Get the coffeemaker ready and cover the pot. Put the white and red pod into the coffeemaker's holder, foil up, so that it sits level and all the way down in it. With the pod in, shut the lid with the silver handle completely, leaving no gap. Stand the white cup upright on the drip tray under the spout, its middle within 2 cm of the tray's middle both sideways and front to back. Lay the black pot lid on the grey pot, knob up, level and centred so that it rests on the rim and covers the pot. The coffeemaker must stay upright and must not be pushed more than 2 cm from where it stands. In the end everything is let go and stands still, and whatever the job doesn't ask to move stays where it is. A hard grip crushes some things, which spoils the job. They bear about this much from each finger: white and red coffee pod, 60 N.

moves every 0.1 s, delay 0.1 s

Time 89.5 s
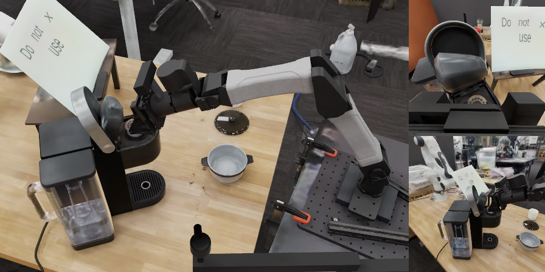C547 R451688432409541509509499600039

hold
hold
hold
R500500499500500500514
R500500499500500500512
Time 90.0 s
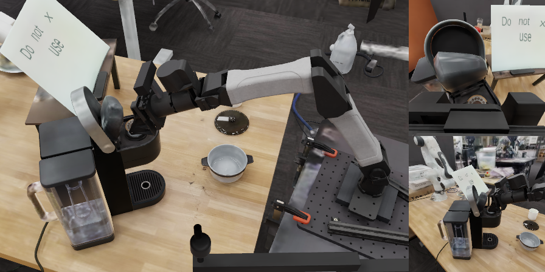C547 R451688432410542509509499600040

R500500500500500500509
hold
hold
hold
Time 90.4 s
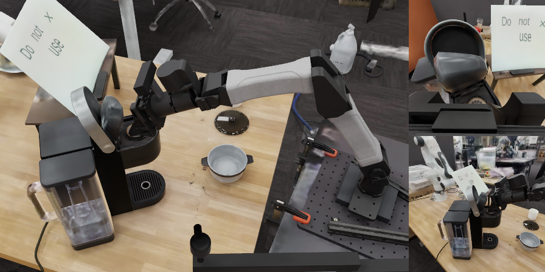C547 R451688432410542509509499600049

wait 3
R503494500
R506487499
R509474495501500502500
R510458491501499505500
R507449480501498510500
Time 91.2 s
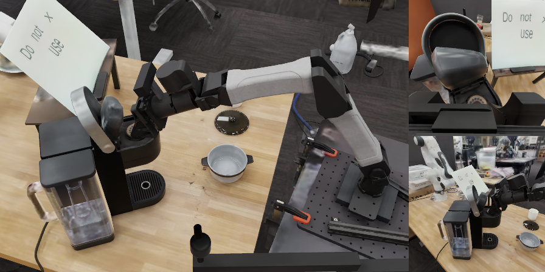C547 R452690432411545509509499600049

R503442467502496515500
R501443462502495517500
R504454460501495514500
R504466463501496512500
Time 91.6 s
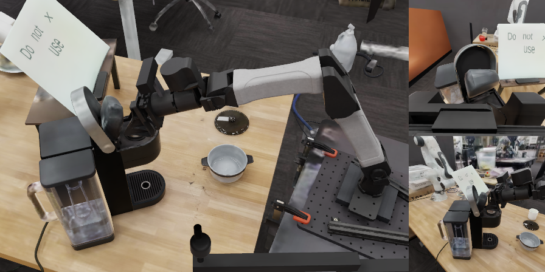C547 R450677422405532503503499600049

R504475469501497511500
R496480474501498509500
R490480480501499508500
R489480489501500507500
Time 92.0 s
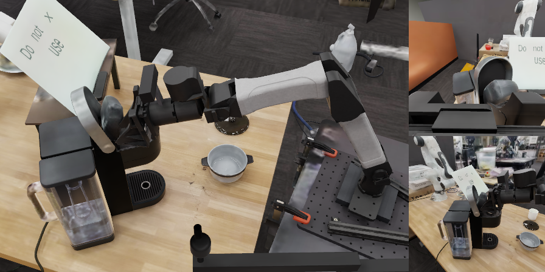C547 R448672410403522497497499600049

R483486499501501506500
R482498505501502502500
R482506507
R488508506
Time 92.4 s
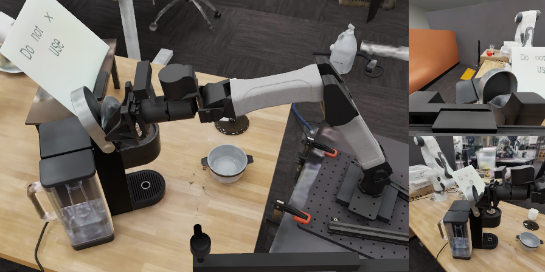C547 R443666408401516496496498600049

R491504505
R491500505
R491498506
R491500506
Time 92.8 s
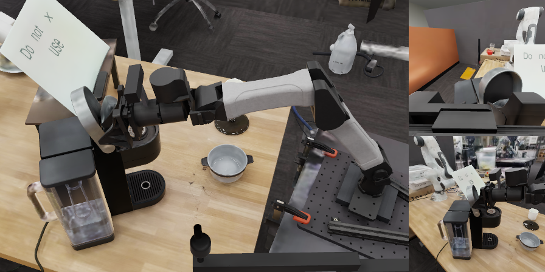C547 R439668408402517496496499600049

R492503507
R491504507
R493503507
R496502507
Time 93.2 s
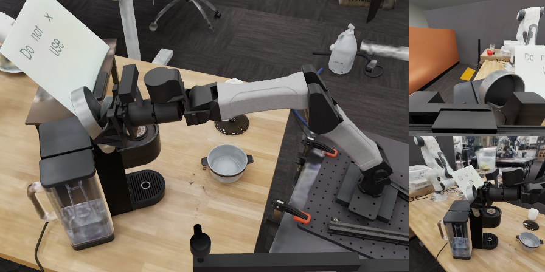C547 R436668408401517496496499600049

R498501507
R499501507
R500501507
R500502507
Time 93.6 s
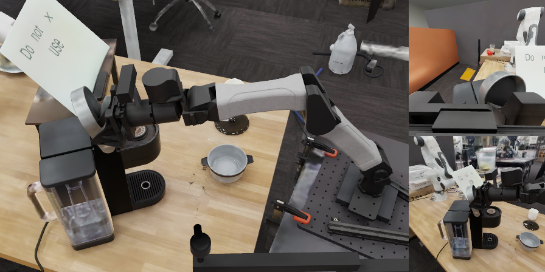C547 R435668408401516496496499600049

R500502507
R500502505
R500502503
R500502501
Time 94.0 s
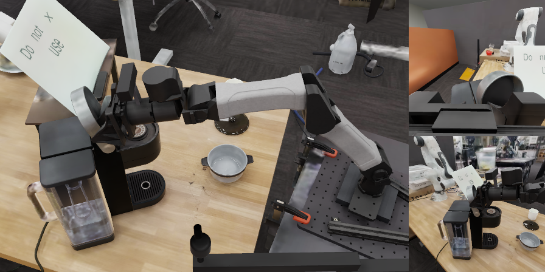C547 R435668409401516497497498600049

R500502501
R500502500
R500502500
R500502500
R500502500
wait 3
R499501502500500500460
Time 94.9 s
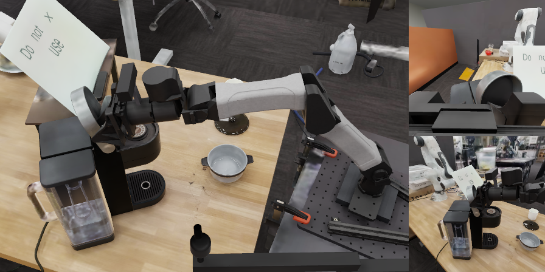C547 R435668410401517498497498600049

R499502504500500500460
R498501506500500500465
R498500506500500500486
R498500501499499501493
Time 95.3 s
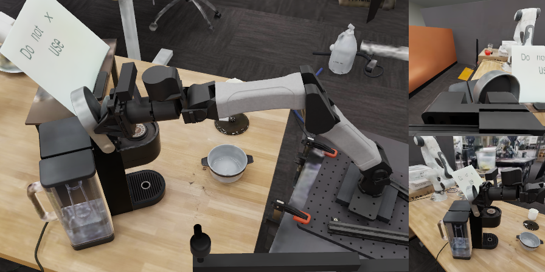C547 R435669411401517498498497600007

R498499502499499501493
R499500502499500500493
R500499502
R506499504499500505493
R512498506499500510493
R523501509499500513494
R533503513498501513494
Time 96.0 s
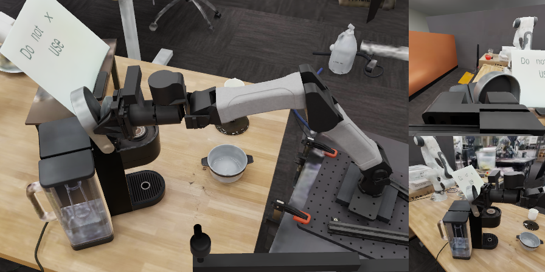C547 R435668411400506497497496600006

R529503511498501507494
R527506511500501505494
R525507511501501507494
R525509511501501507495
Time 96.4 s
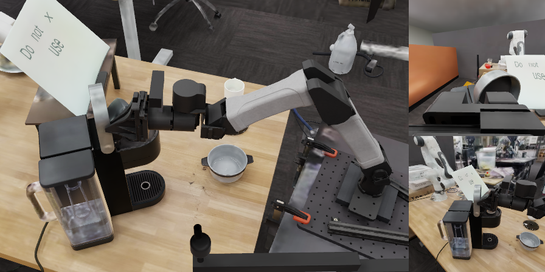C547 R442669413401490497497498600006

R520507509501501503494
R517507509501501502495
R516506508502501502495
R515507508502501502495
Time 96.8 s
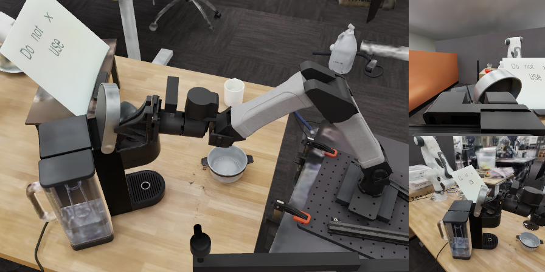C547 R446671414402481497497499600005

R514507508502502502495
R514507508502502503495
R513507508502501503495
R511506507501501502495
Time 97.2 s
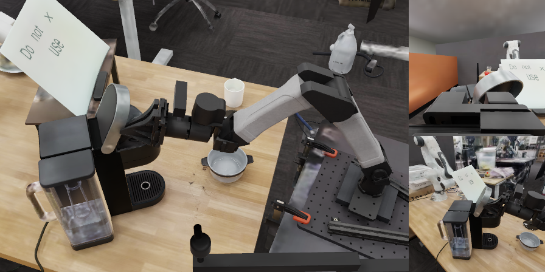C547 R449673415403476497497498600006

R508503506
R506501506
R505500505
R505500505
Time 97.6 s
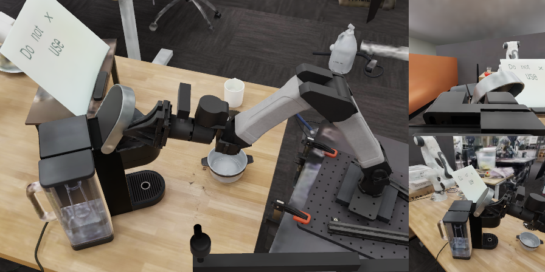C547 R451674416403475497497498600005

R505500505
R504500505
R504499505
R504499504
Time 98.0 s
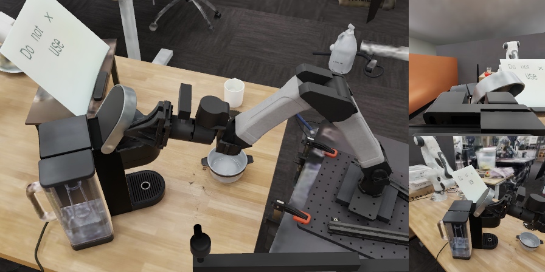C547 R451674416403475497497498600005

R503498504
R502497504
R502497504
R502497503
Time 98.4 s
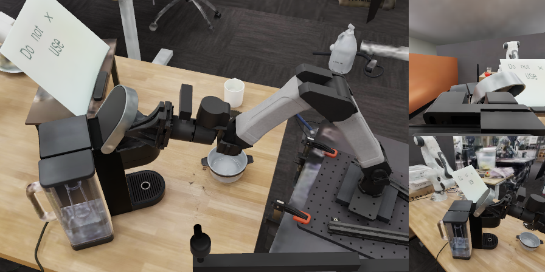C547 R451675416403475497497498600005

R501496503
R501495503
R500495503
R500495503
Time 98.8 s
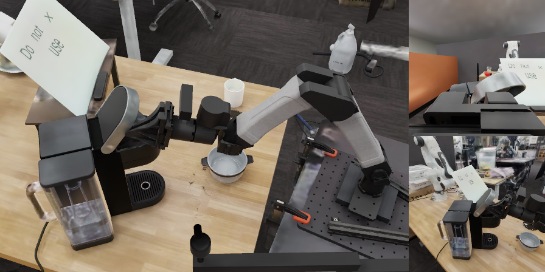C547 R452675416403476497497498600005

R500495503
R500495503
R500495502
R500495502
R500495502
R504500502501501502535
R509504501501501502535
R514510497500500501529
R516513483498496501507
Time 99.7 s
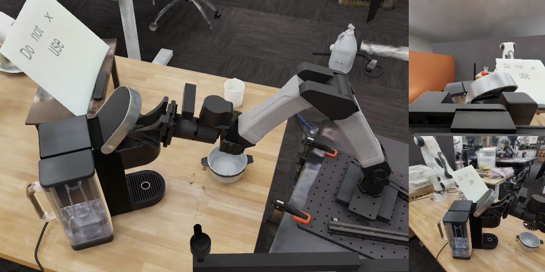C547 R454677421403476501502494600037

R518511474497493502500
R518508473496493502500
R523506473496493501500
R528503473496492502500
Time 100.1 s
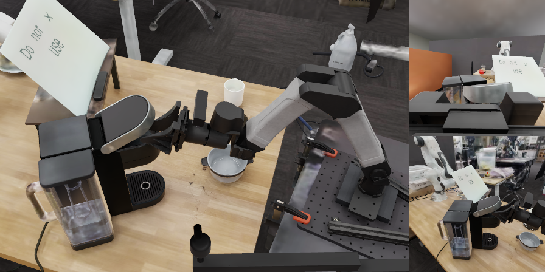C547 R461684422403477504505494600039

R534497475496492503500
R537494478496493504500
R531493480496493503500
R527498490496495501500
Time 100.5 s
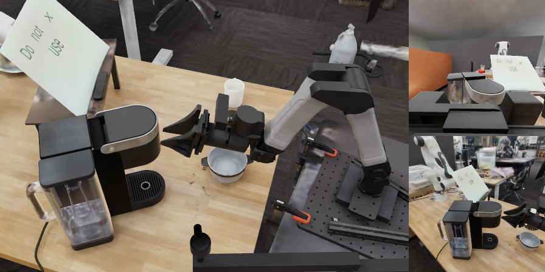C547 R474684422403477504506494600039

R525503500495497499500
R525505507494499499500
R521505513494500499500
R517505515493501499500
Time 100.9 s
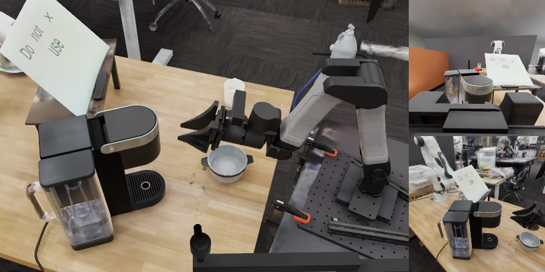C547 R484686428403480509511494599039

R515506518493502498500
R509504507493499499500
R508505508492499499500
R509507511491500499500
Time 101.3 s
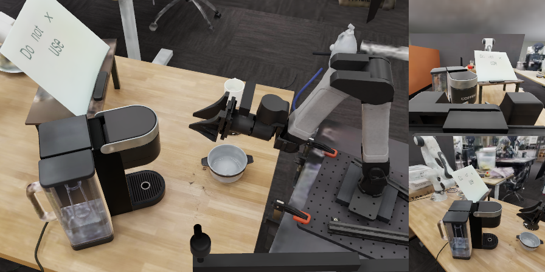C547 R490688439403483519521494598039

R512509518491502498500
R507506508492499499500
R506505508492499499500
R507506511492500499500
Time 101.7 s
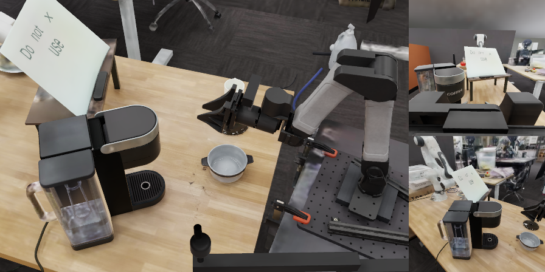C547 R496690450405488529530495595039

R510508518491502499500
R505506508492499500500
R505507508492499500500
R505507510492499500500
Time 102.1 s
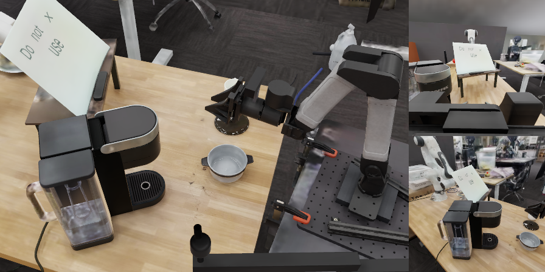C547 R501693461408493538539496592039

R508509518492501499500
R503506508492499501500
R502505508492499501500
R502505511492499501500
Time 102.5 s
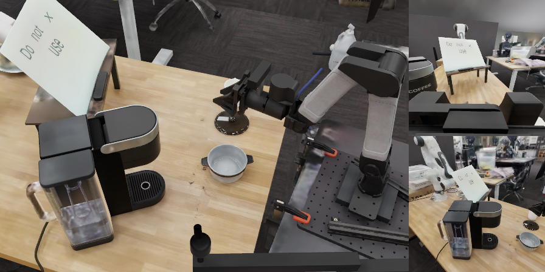C547 R507696472412498548548497588039

R505506519492501500500
R498502511493499502500
R495500510494498503500
R494499515495499504500
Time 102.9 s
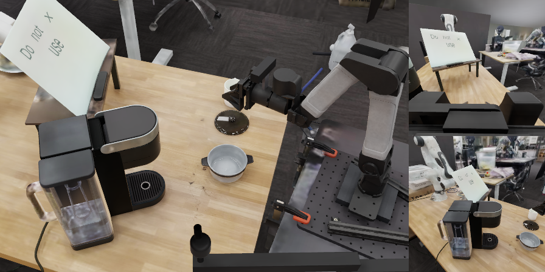C547 R515701481417506556556497583039

R497502523494501503500
R491502515495499503500
R490512514494498502500
R491521516493498501500
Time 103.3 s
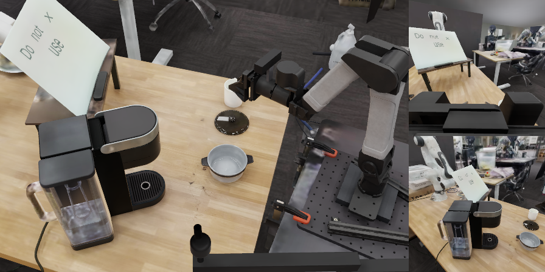C547 R520700491423506563563497577039

R495528523492500499500
R490522514493498501500
R487523512494498502500
R487527513495498502500
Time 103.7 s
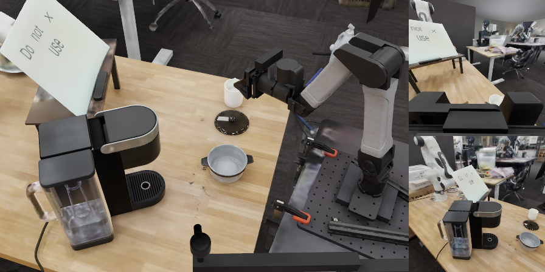C547 R525707500428512569569497572039

R491533519495499501500
R489528513495498501500
R488529511495498502500
R486530512496498503500
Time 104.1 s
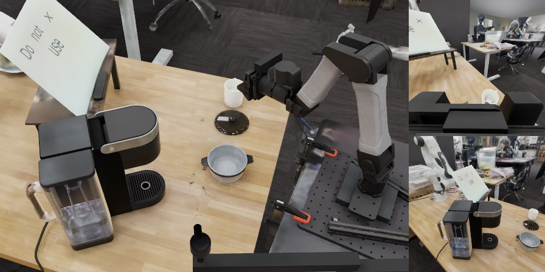C547 R529715507433516572573497568039

R489538515495499502500
R488534509495498502500
R488534510496498502500
R487534513497499503500
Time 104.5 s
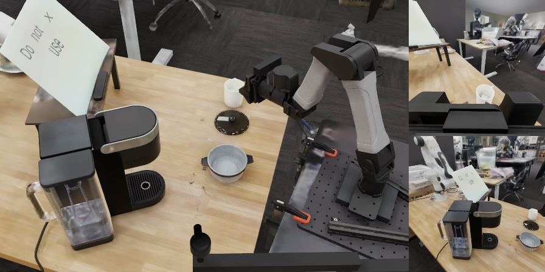C547 R531724513437519575576496565039

R490539516496500502500
R490536510495499502500
R489531507496498502500
R486525507497498503500
